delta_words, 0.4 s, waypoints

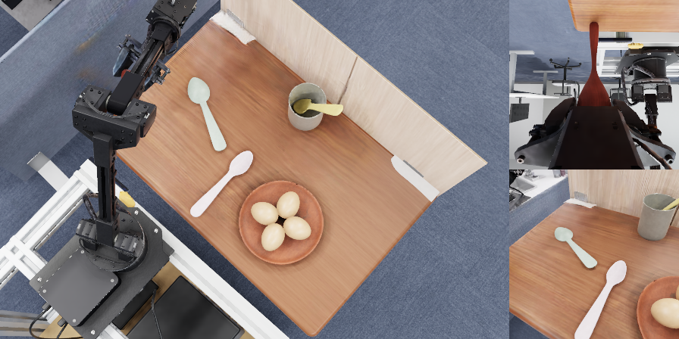R -228 1057 431, -61 44 -66, 74 0 -67, 38. Camera 1210, -1 97 25, 100 2 0

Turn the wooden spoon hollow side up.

R right 49 down 69 away 44 tipaway 7 cw 1 tipright 7 close 38
